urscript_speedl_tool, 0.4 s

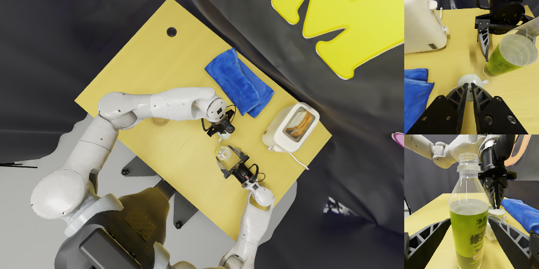R 100 799 -44, -66 15 73, 74 0 67, 78. L 108 787 64, 33 88 -33, -71 0 -70, 7. Camera 905, 0 100 6, 100 0 0

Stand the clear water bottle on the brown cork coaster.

speedl(in_tool([0.002, 0.001, -0.001, 0.00, 0.00, 0.00]), a=5) # right
rq_move(30) # right
speedl(in_tool([0.000, 0.000, 0.000, 0.00, 0.00, 0.00]), a=5) # left
rq_move(255) # left
